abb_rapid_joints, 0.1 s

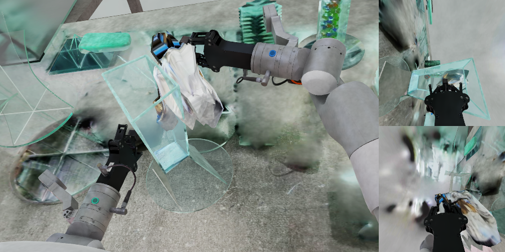R joints 47 32 -35 -73 140 56 -5, 549 -28 338, 26 96 6, 15 2 -99, 30. L joints 25 9 31 -129 -82 -24 14, 412 93 228, 100 -9 -1, 1 5 100, 0. Camera 0 -204 704, 65 27 -71, 18 -96 -20
T_ROB_R: MoveAbsJ [47.0,32.4,-35.4,-72.6,140.2,56.1,-4.5], vmax, fine, tool0;
T_ROB_R: g_MoveTo 30.1;
T_ROB_L: MoveAbsJ [24.9,8.6,30.5,-129.1,-81.9,-23.8,13.7], vmax, fine, tool0;
T_ROB_L: g_MoveTo 0.0;

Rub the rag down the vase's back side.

T_ROB_R: MoveAbsJ [46.7,32.7,-35.4,-72.8,140.0,55.9,-4.5], vmax, fine, tool0;
T_ROB_R: g_MoveTo 0.0;
T_ROB_L: MoveAbsJ [24.8,8.6,30.6,-129.0,-82.0,-23.7,13.8], vmax, fine, tool0;
